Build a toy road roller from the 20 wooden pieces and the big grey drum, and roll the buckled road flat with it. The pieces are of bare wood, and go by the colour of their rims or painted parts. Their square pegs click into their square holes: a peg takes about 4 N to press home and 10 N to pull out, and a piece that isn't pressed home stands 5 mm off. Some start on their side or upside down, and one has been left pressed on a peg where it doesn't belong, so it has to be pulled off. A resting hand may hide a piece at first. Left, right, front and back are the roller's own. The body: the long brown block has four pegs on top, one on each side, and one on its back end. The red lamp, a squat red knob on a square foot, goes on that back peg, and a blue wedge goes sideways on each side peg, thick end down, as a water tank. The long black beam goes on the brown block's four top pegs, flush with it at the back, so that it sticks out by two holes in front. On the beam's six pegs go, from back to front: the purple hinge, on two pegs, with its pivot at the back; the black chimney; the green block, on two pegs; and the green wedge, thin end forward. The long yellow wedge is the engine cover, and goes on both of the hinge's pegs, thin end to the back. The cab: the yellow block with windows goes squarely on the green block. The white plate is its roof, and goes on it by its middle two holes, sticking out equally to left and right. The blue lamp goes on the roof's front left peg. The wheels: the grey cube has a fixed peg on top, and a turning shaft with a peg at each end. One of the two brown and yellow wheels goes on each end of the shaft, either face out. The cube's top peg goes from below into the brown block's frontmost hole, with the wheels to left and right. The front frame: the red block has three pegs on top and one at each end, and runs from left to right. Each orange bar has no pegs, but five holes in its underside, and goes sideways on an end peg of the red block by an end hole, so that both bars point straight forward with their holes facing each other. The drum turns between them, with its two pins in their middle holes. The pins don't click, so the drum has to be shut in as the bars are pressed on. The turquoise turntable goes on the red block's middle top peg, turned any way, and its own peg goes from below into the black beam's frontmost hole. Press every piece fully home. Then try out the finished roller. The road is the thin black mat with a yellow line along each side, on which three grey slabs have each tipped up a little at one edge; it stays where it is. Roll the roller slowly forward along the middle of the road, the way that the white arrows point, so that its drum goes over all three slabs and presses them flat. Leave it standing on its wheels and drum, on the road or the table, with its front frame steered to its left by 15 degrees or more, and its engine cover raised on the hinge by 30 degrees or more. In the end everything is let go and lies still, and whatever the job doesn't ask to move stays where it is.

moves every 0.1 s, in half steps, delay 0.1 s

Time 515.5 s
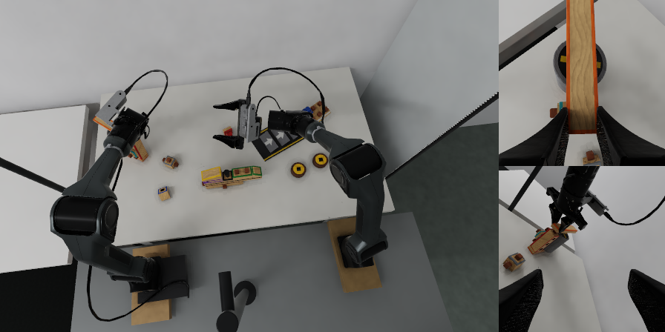C567 R471674359401507516507431572088 L401692354458587527551497586031

L500480507
L498484506
L497488505
L498490503
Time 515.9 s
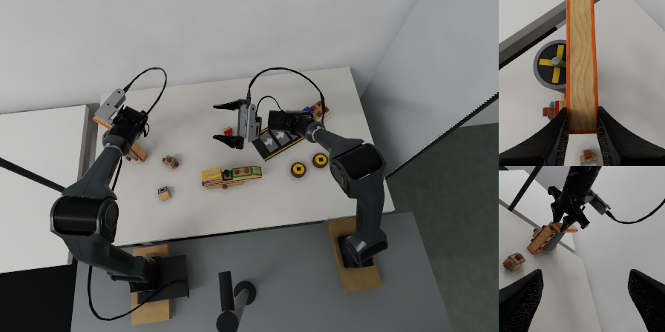C567 R471674359401507516507431572088 L401691355458587528550496587031

L499492502
L500494500
hold
hold
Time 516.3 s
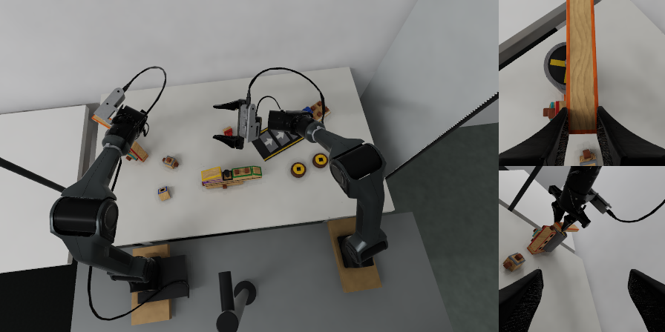C567 R471674359401507516507431572088 L401690355458586528550496587031

hold
hold
hold
L499494494505500503490
L496490488511498505490
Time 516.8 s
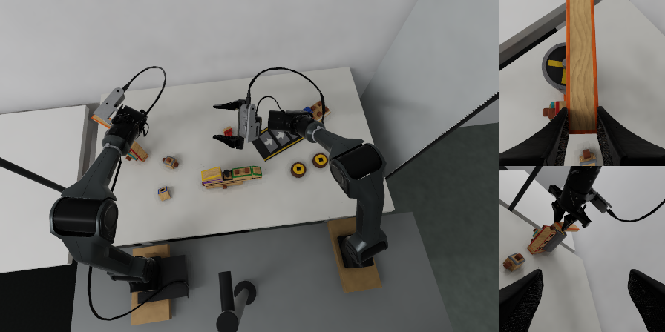C567 R471674359401507516507431572088 L401689355458586529550495587031

L494486484514498507490
L497486486517498507490
L500490486517500507490
L500492486520500506490
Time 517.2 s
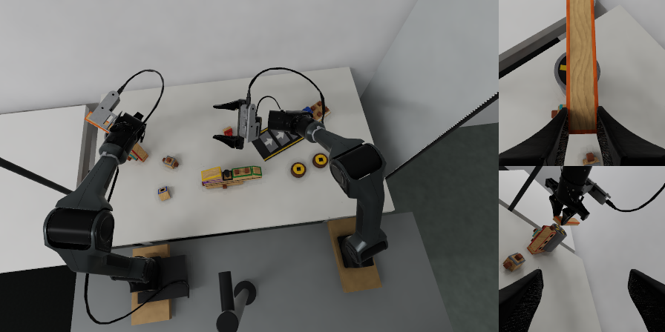C567 R471674359401507516507431572088 L400686351454582534548491587031

L501504491514500504490
L504514498511502502490
L506522502
L506526502
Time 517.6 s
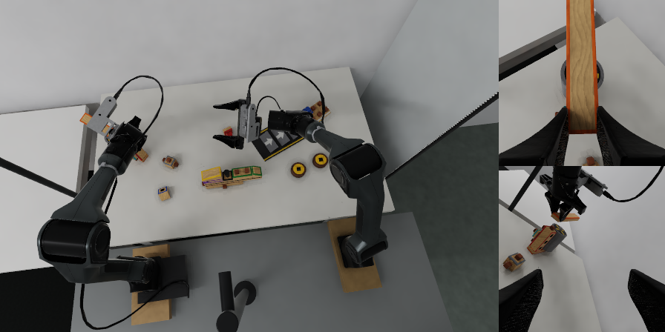C567 R471674359401507516507431572088 L399686349452578540547485587031

L506524502503502502490
L504522501
L505516503
L505512503
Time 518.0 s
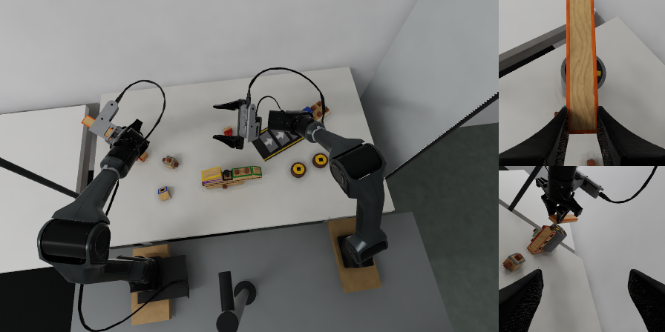C567 R471674359401507516507431572088 L399688349451577541547484587031

L505510503
L506510502
L506510502
L504510501
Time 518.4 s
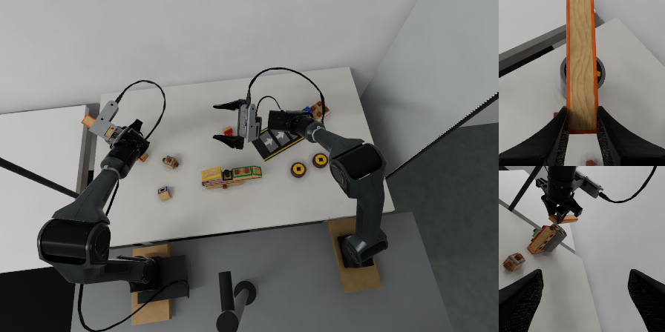C567 R471674359401507516507431572088 L399688349451577541547483587031

L503510502
L502508501
L502508501
L500508500
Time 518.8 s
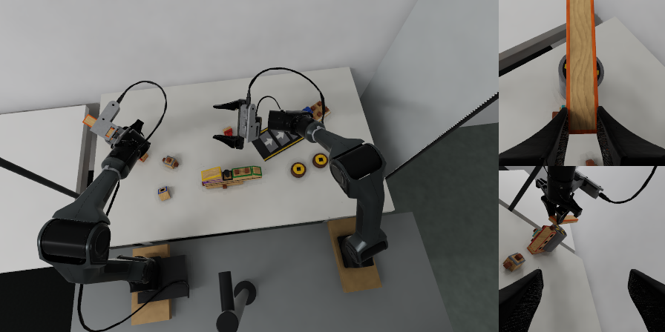C567 R471674359401507516507431572088 L400689349452577542548483586031

L500506500
hold
hold
hold
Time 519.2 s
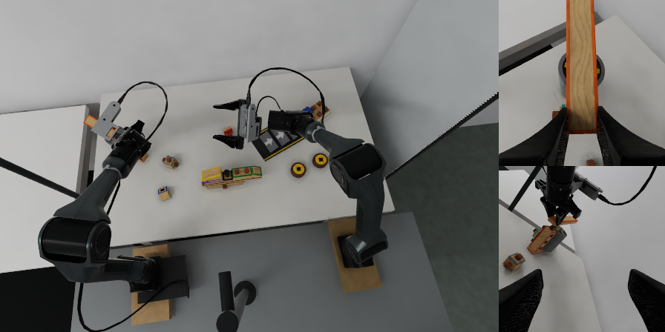C567 R471674359401507516507431572088 L400689349452577541548484586031

hold
L502504501499498502490
L503508502497498505490
L503510502
L501508503
L496506499
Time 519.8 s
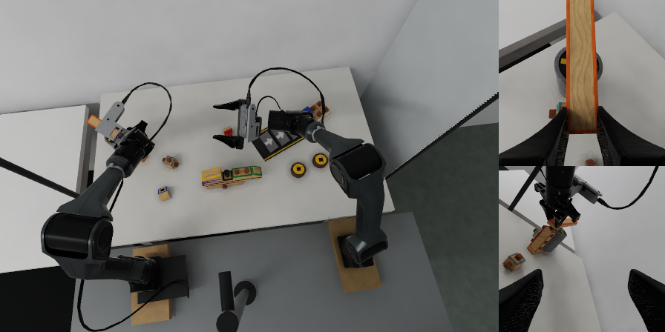C567 R471674359401507516507431572088 L401691350451577541549485586031

L494506498
L495506497
L497506498
L498506496
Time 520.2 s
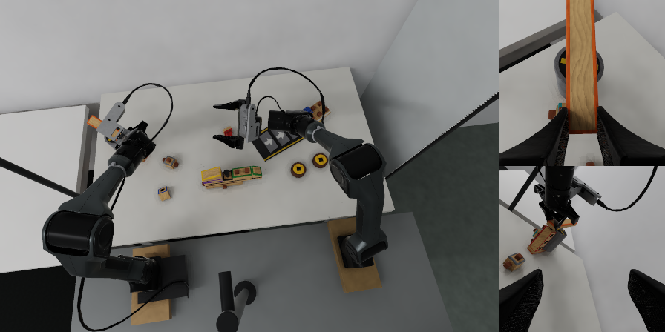C567 R471674359401507516507431572088 L400692350450577541548485586031

L498508496
L498508496
L498508496
L497508493
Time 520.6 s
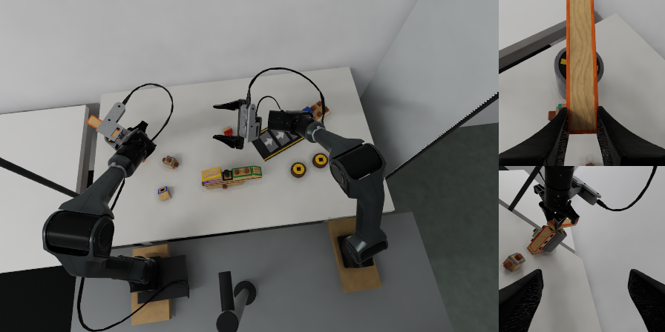C567 R471674359401507516507431572088 L400692350450576541548485586031

L497508493
L499508494
L499508494
L499506494
L501506496
L495502497501500496490
L492498497502502494490
L494498498499502494490
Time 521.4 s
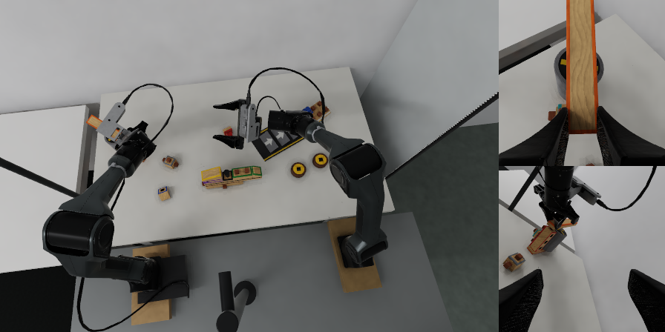C567 R471674359401507516507431572088 L400692350450576542549485586031

L493498500
L493498503
L496500507
L494500508
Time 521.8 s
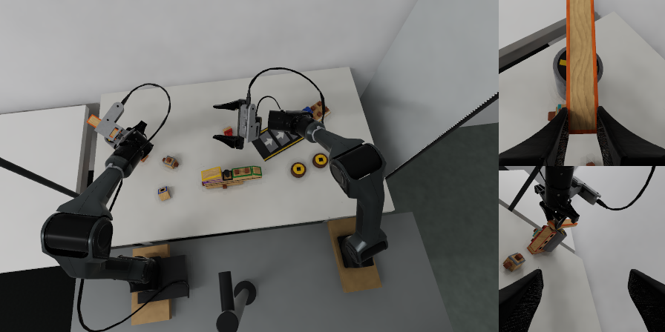C567 R471674359401507516507431572088 L400692350452577542550484585031

L493500510
L494500508
L494500508497498498490
L494498508491498496490
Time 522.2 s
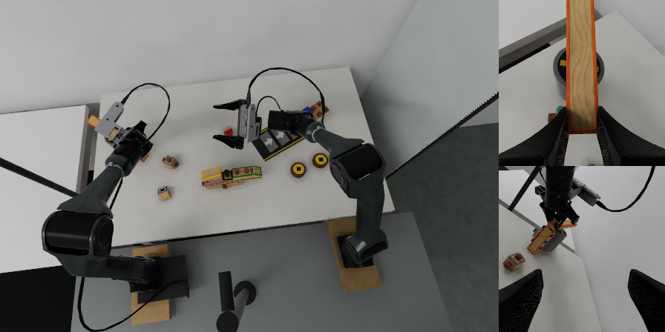C567 R471674359401507516507431572088 L399693351452577541550485586031

L496500509486498493490
L497502508481498492490
L498506503479498491490
L497506501478498493490
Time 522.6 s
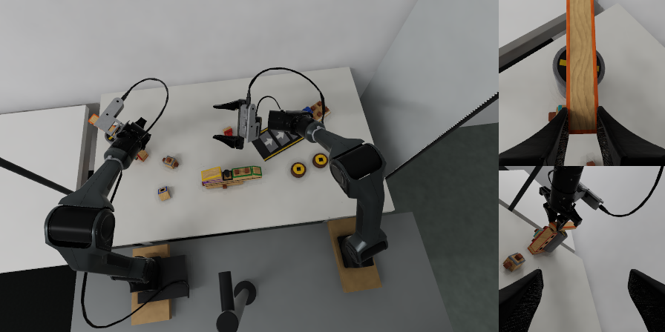C567 R471674359401507516507431572088 L399693352454581536550490586031

L497506498478498493490
L497520491480498494490
L500530486483498493490
L500530486489496495490
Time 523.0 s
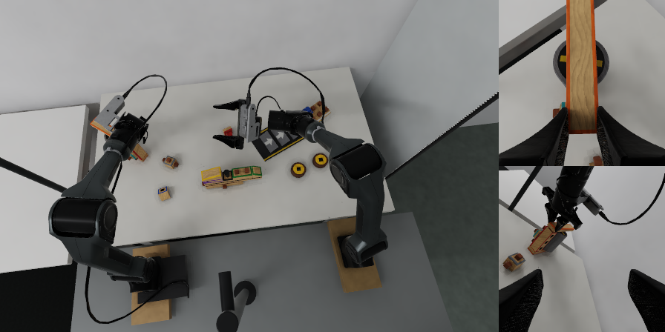C567 R471674359401507516507431572088 L399694352456586526549499587031

L503530485489496495490
L504538483487496494490
L504542479486496496490
L505546477484496495490
L505550474483494493490
L504550476484498499490
L504550479486500503490
L503550478491496496490
L499550476492490490490
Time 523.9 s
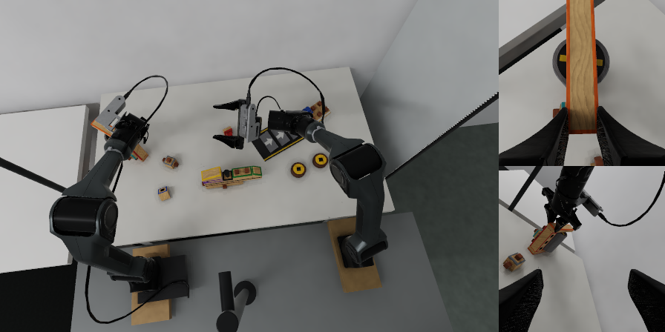C567 R471674359401507516507431572088 L399695352455585526549499587031

L502550475486492486490
L503550473479492484490
L503548473476496489490
L505548474472500496490
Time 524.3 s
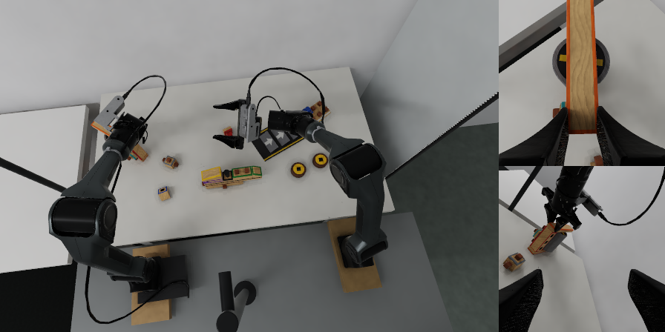C567 R471674359401507516507431572088 L399695352457586526549499587031

L505548474477496502490
L504548472484492506490
L502550472486492500490
L499550473487494494490
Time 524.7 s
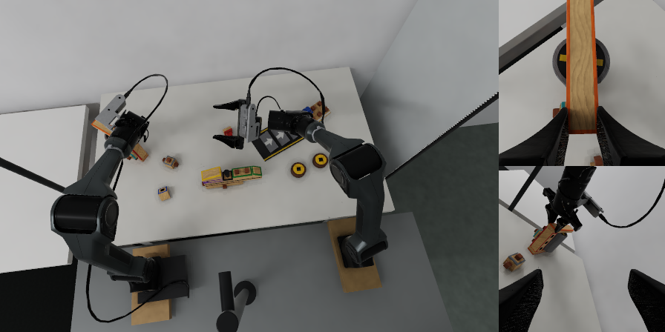C567 R471674359401507516507431572088 L399695352455586525549501587031

L500550474487496491490
L502550472484496492490
L502550472486496493490
L500550474486496493490
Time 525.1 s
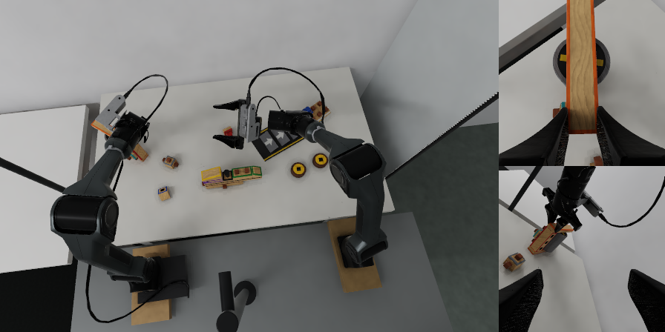C567 R471674359401507516507431572088 L399695352455586525549500587031

L500550474484496495490
L502550475484496495490
L503550473484496495490
L502550475484496495490
R507498529493514496500 L502534479488498497490
R514496555486528496500 L502520487491498499490
R525496579480540494500 L502508494496500499490
